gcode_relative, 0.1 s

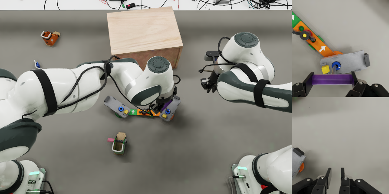R 340 -325 175, 0 0 -100, -1 -100 0, 22. L 288 -120 121, -2 -17 -99, 69 -71 11, 73. Camera -60 -3 1028, 40 -3 -92, -3 -100 2

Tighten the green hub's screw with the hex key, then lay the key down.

T2 G91 G1 X0.1 Y-0.1 Z-1.4 A0.0 B0.0 C0.0 S32.7
